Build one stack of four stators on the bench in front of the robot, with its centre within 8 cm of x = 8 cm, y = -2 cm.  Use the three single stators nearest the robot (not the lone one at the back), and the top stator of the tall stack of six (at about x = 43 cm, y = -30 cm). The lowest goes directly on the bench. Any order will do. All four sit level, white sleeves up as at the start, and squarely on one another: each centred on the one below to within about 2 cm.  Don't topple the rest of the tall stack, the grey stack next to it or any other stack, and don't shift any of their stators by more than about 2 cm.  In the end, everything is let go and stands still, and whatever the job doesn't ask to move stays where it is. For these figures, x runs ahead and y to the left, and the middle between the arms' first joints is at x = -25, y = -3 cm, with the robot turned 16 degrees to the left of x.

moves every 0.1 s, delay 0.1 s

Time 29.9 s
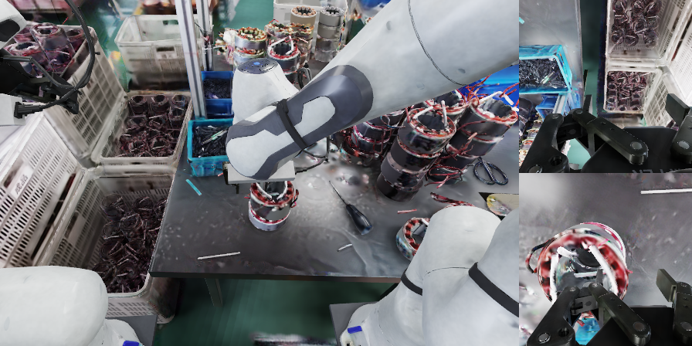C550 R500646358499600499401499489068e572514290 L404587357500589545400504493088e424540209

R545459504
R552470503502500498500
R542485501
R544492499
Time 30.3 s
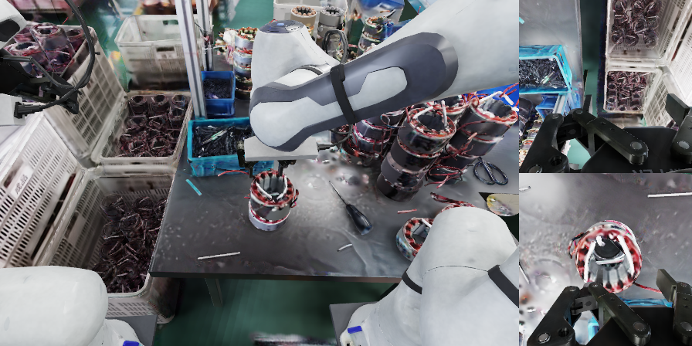C550 R510632359498600499401498490068e587514283 L404587357500589545400504493088e424540209

R547496498
R554497500502498498500
R545497500
R546495499
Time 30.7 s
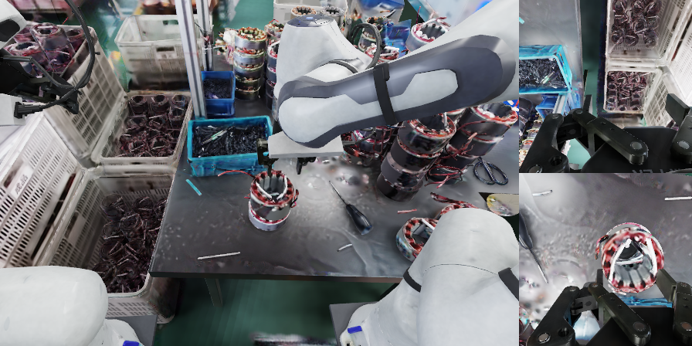C550 R521630358499600499401499490068e596516278 L404587357500589545400504493088e424540209

R548494499
R554493499502498498500
R545495500502498498500
R546494499
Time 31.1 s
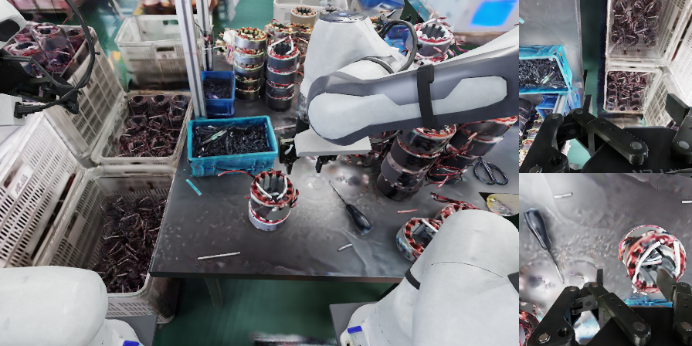C550 R533628358499600499401498489068e603519271 L404587357500589545400504493088e424540209

R548494499502498498500
R554493499502498498500
R545494500
R546494499
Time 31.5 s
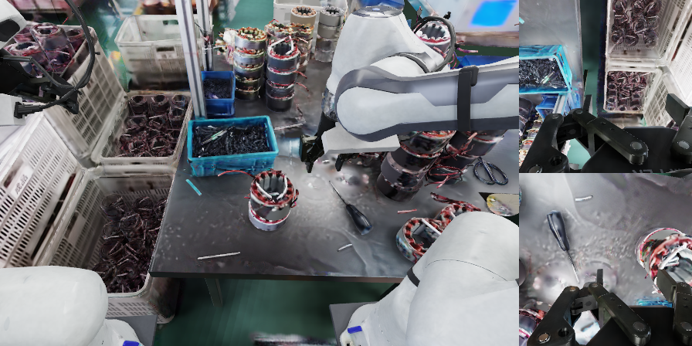C550 R546625358498600499401498488068e610523263 L404587357500589545400504493088e424540209

R548494499502499498500
R554494499502498497500
R545495499502499498500
R546494499502499498500
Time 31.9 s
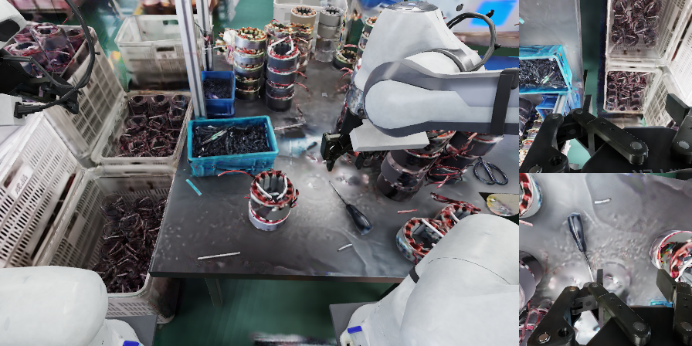C550 R556624358498600499401498487068e613526257 L404587357500589545400504493088e424540209

R548494498502499498500
R554494498502499497500
R545495499502499497500
R547495498502499497500e505516476
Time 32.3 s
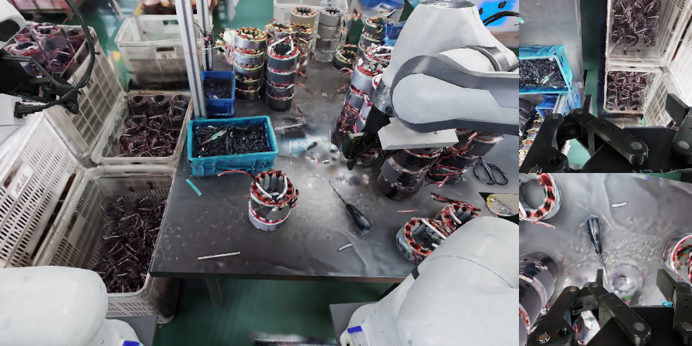C550 R568622358497600499401497486068e615530250 L404587357500589545400504493088e424540209

R549495498502499497500e504516476
R555495498502499497500
R546494499502499497500
R549494498502500497500
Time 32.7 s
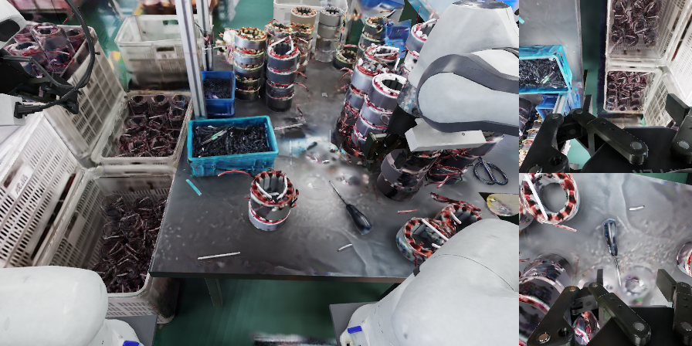C550 R579622357497600499401497485068e617534245 L404587357500589545400504493088e424540209

R551494498501499497500
R557495497501499496500
R549495498501500496500
R550495497501500496500
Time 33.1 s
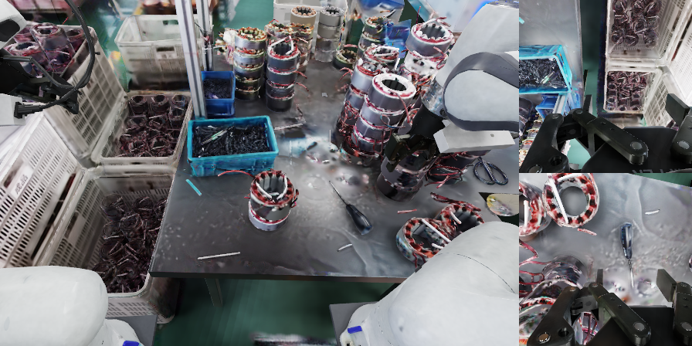C550 R590622356497600499401497484068e617537240 L404587357500589545400504493088e424540209

R552496496501500496500
R557497495501499496500
R549496495501500496500
R550498494501500497500
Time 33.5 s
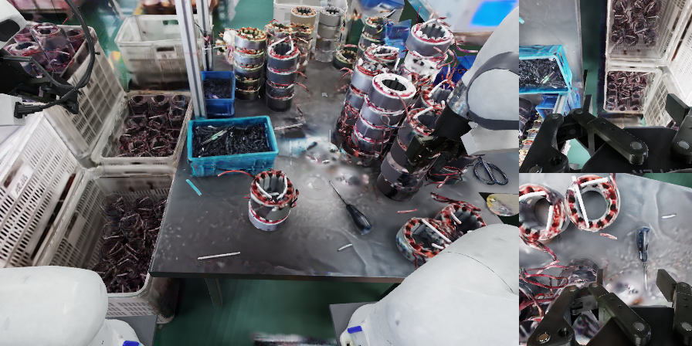C550 R602622355497600500401497484068e617539237 L404587357500589545400504493088e424540209

R552499493501500496500
R557501493501500496500
R548500493501500496500
R549501493500500496500
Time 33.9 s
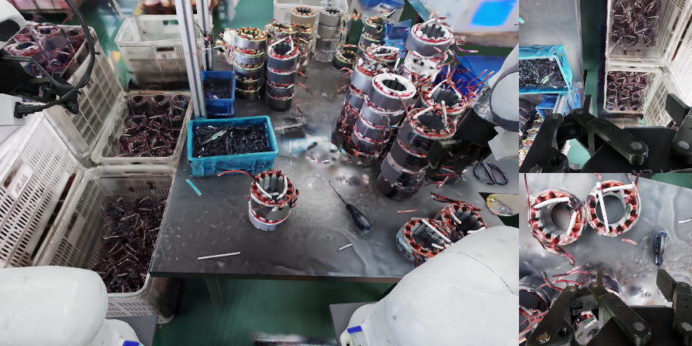C550 R614623354496600500402496483068e616540235 L404587357500589545400504493088e424540209

R551503493500499496500
R556506493500499495500
R548504493500500495500
R549507493500500495500
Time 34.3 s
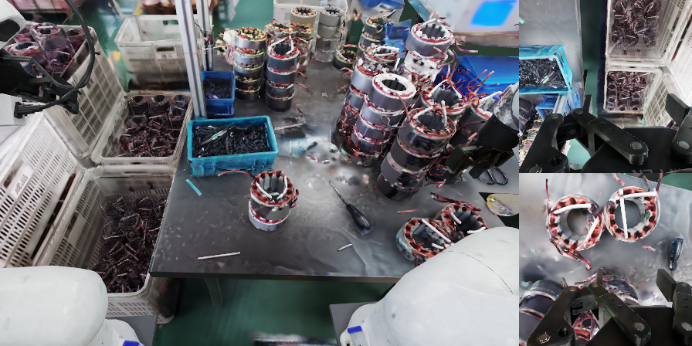C550 R625626353495600501402496482068e617541234 L404587357500589545400504493088e424540209

R551509494500500495500
R557512494500500495500
R549509495500500495500
R550513495499500494500
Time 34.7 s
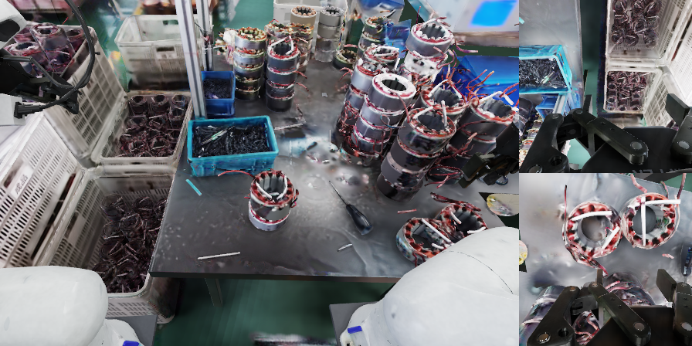C550 R635630351494600502402495482068e618543234 L404587357500589545400504493088e424540209

R550517496499500493500e496484516
R554522496498499493500
R546517497497499493500
R542520497496500492500
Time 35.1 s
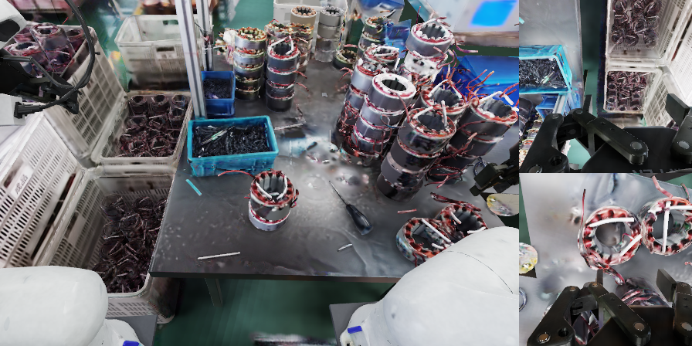C550 R645636350493600504402493481068e620544234 L404587357500589545400504493088e424540209

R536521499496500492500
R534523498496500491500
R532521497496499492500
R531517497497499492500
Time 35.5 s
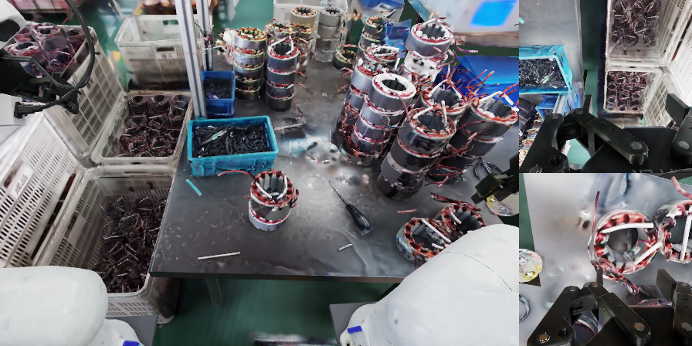C550 R650644350493600503402493481068e623544237 L404587357500589545400504493088e424540209

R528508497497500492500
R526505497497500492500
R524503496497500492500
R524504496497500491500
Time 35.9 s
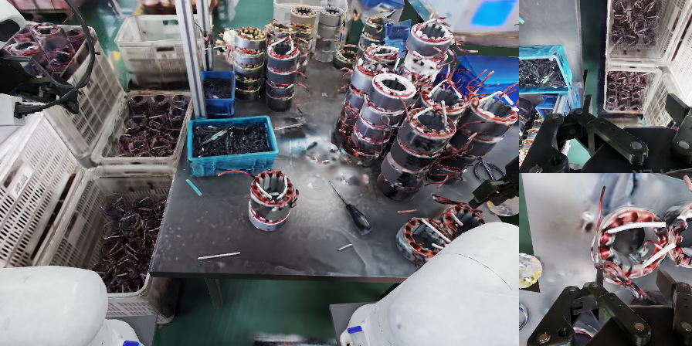C550 R651649350492600503402493481068e625544240 L404587357500589545400504493088e424540209

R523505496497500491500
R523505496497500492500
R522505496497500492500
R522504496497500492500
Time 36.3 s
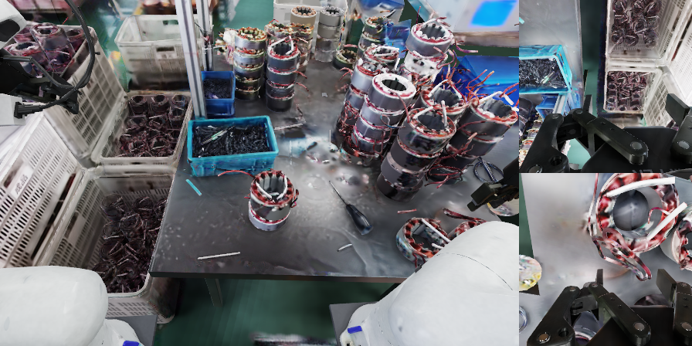C550 R652652350493600503402493481068e626544241 L404587357500589545400504493088e424540209

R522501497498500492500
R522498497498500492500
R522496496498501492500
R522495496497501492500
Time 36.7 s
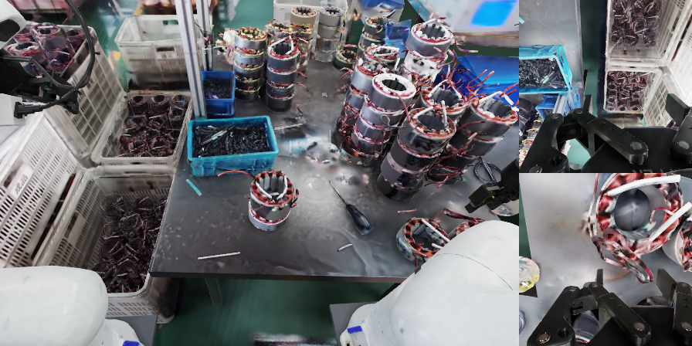C550 R652653350492600503402493480068e626544241 L404587357500589545400504493088e424540209

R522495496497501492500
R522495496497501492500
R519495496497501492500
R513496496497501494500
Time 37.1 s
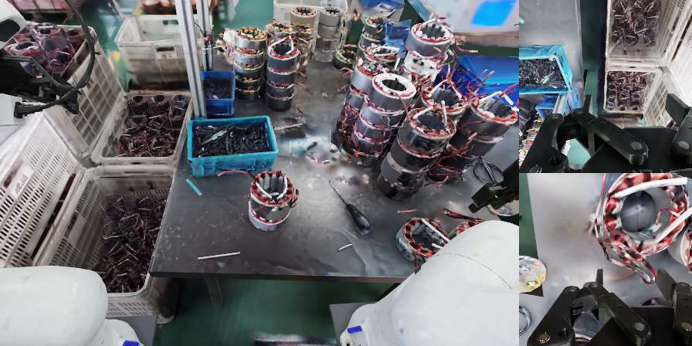C550 R655653350496600502402496480068e626543242 L404587357500589545400504493088e424540209

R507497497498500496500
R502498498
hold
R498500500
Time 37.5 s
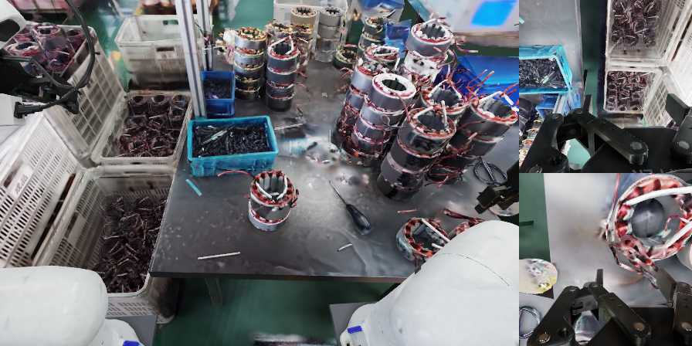C550 R658652349501600500402500480068e624540245 L404587357500589545400504493088e424540209

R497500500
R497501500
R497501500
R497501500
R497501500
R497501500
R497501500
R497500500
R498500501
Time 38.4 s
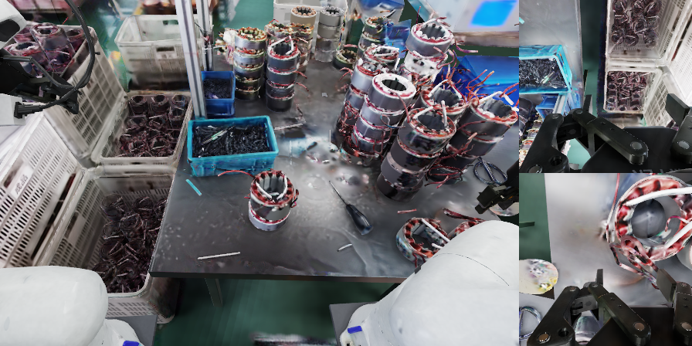C550 R658652349501600499402501481068e624539245 L404587357500589545400504493088e424540209

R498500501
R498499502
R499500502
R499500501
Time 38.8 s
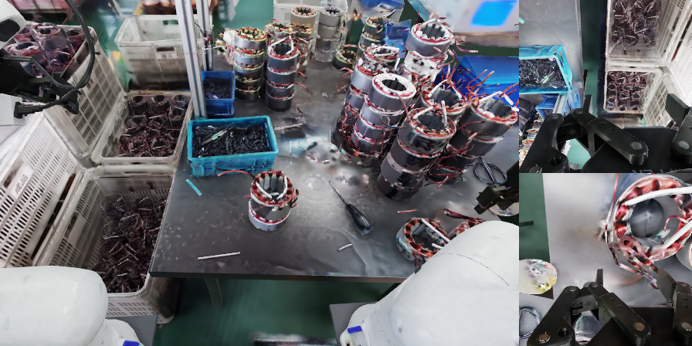C550 R657652349500600500402500481068e624540244 L404587357500589545400504493088e424540209

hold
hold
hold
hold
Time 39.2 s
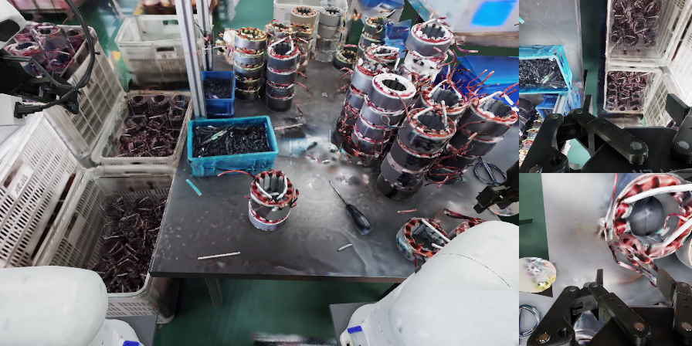C550 R657652349500600501402500481068e624541243 L404587357500589545400504493088e424540209

R503500490
R506500482
R508500474
R508499471
R506498473
R504498478
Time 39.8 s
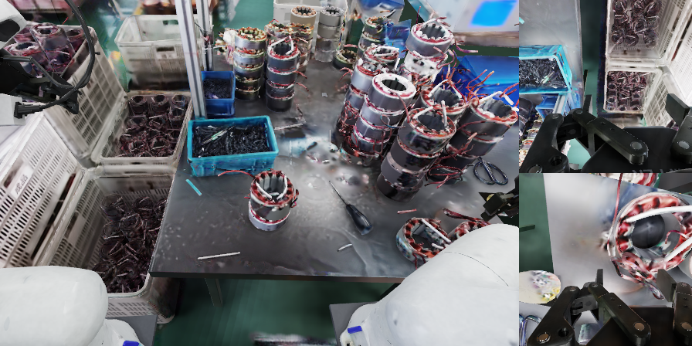C550 R660653342500600501401501483068e621541239 L404587357500589545400504493088e424540209

R502498483
R501498487
R501498489
R501498489
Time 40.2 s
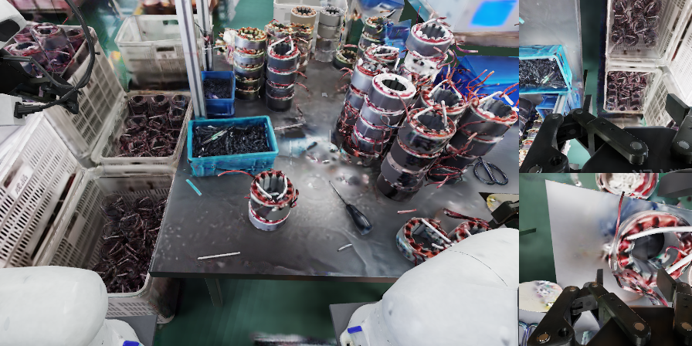C550 R661653337500600501401501483068e618541235 L404587357500589545400504493088e424540209

R501498489
R501498489
R501498491
R500498493
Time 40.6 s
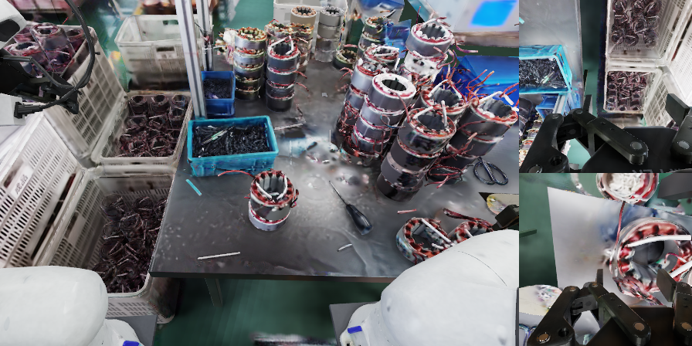C550 R662653335501600501401501483068e617542233 L404587357500589545400504493088e424540209

R499499496
R498499497
R498499498
R499499498
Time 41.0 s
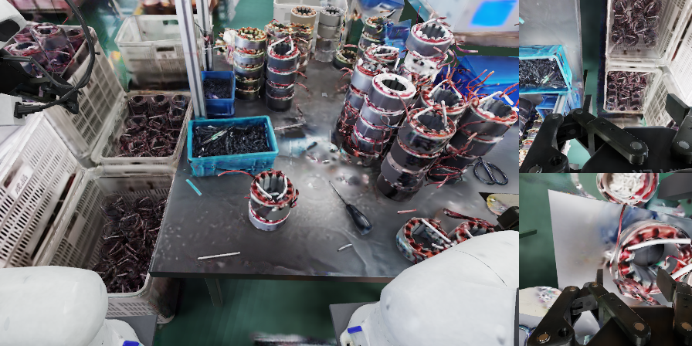C550 R662653334501600501401501483068e616542233 L404587357500589545400504493088e424540209

R499499498
hold
hold
hold
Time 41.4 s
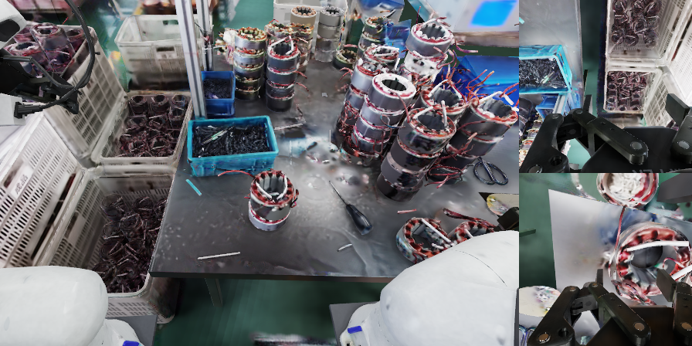C550 R662652333500600500402500481068e616542232 L404587357500589545400504493088e424540209

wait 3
R500506501
R500512501
R499522502
R500530503
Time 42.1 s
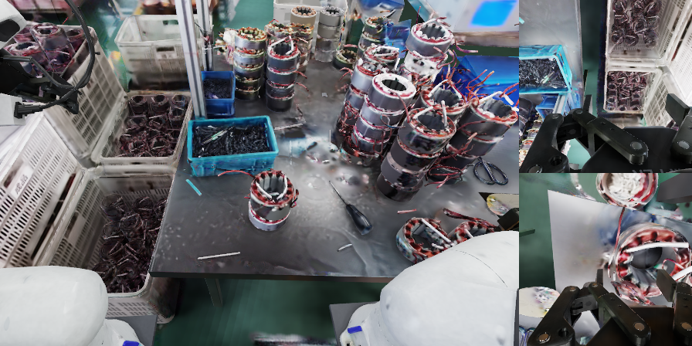C550 R662653333500600500402500480068e616543232 L404587357500589545400504493088e424540209

R500535505
R501537506
R502535506
R503532506
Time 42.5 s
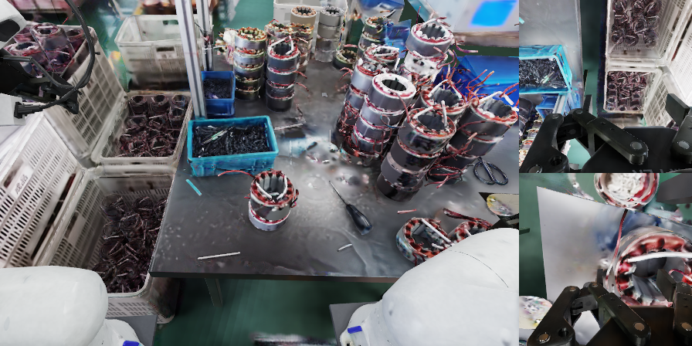C550 R661662332498600501402499479068e620545233 L404587357500589545400504493088e424540209

R504527506500503498500
R506524505500503498500
R508519505500503498500
R509516504500503498500
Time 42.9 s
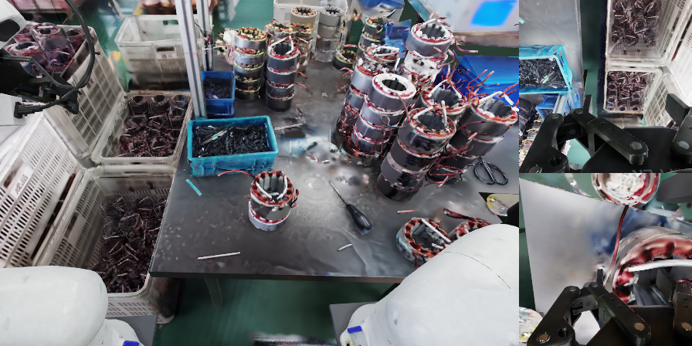C550 R659670332498600501402498478068e624546236 L404587357500589545400504493088e424540209

R510512505500503498492e510498514
R511509505500503498492e509498513
R511506505499503497482
R512504504499503497490
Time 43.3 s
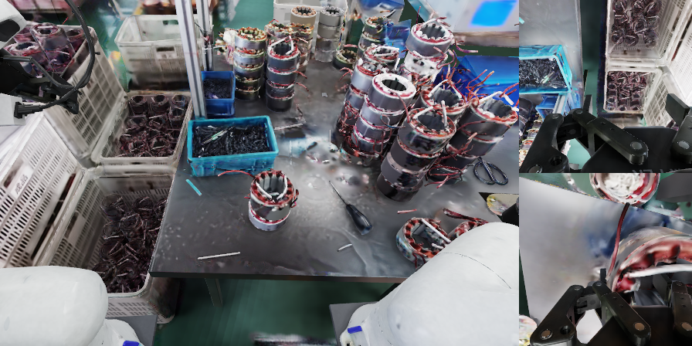C550 R659673333497600501402497478060e626547237 L404587357500589545400504493088e424540209

R512503503499503497480
R512502502499503497489
R512501502499503497480
R508501501499502498489
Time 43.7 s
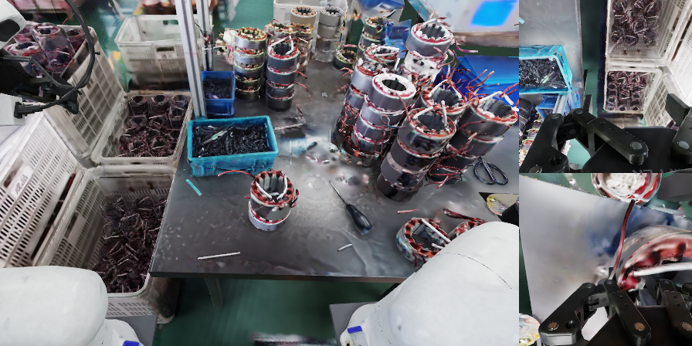C550 R660674333498600501402498479040e626547237 L404587357500589545400504493088e424540209

R506499500499501498479
R504497499499501498487
R503495499499501498470
R502494498499501499475
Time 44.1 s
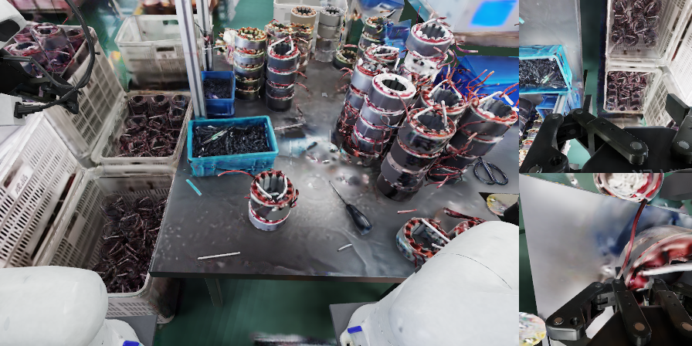C550 R661674334498600501402499480025e627548238 L404587357500589545400504493088e424540209

R502488498499501499475
R502482498499501499475
R502468498
R502454498499500499490
R501434498
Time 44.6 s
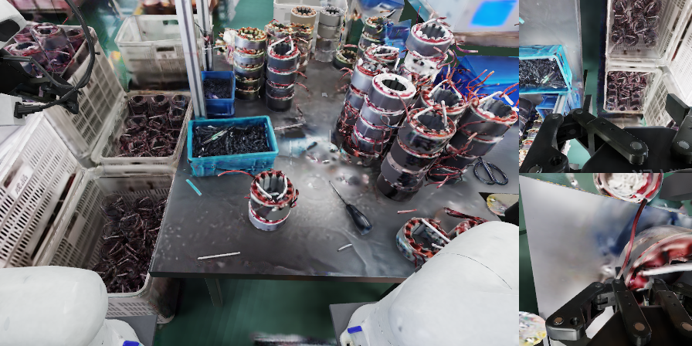C550 R662672334499600501402499481025e626547237 L404587357500589545400504493088e424540209

R500421498499498499490
R496414499499497499490
R492413501500497499490
R480419509500497500490
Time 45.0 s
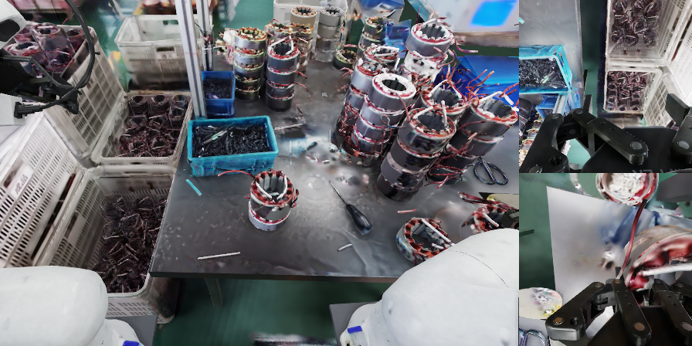C550 R662652334500600500402500481025e617543233 L404587357500589545400504493088e424540209

R469424518501496500490e471487493
R461439524502496501490e481490497
R457452528502496502490
R456462527502498502490
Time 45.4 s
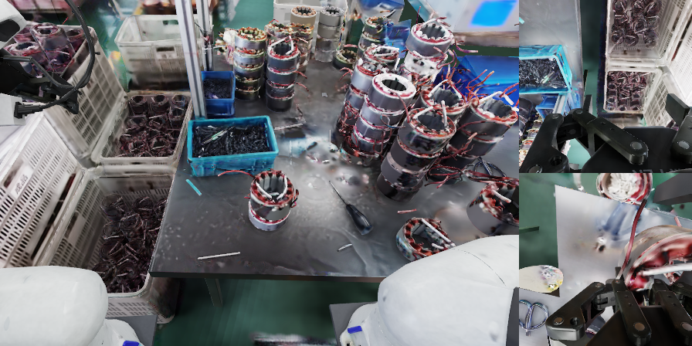C550 R655633338502600499403502478025e610538232 L404587357500589545400504493088e424540209

R467473519502499503490
R465476519502500503490
R461476520502500503490
R454474524502499503490
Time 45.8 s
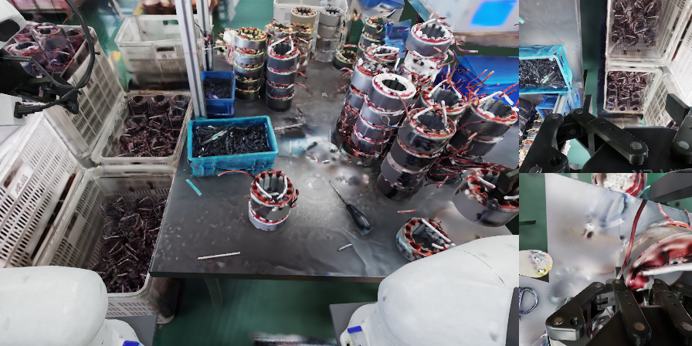C550 R646628343502600499403501476025e608536233 L404587357500589545400504493088e424540209

R461475521502499502490
R458476520502499502490
R455477517502499503490
R449477517502499503490
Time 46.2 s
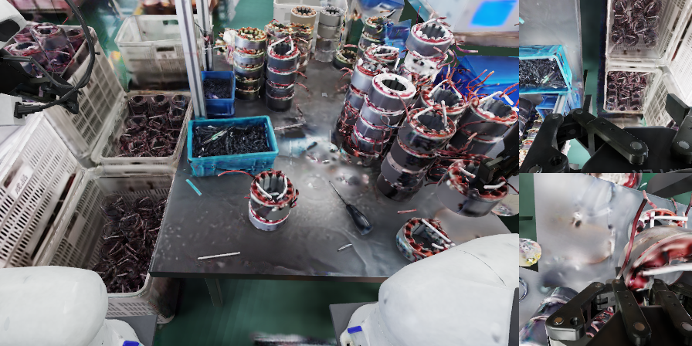C550 R636626348503600498403502475025e608535235 L404587357500589545400504493088e424540209

R457479514503500503490
R455480513503500503490
R452481511503499504490
R446481511503499504490
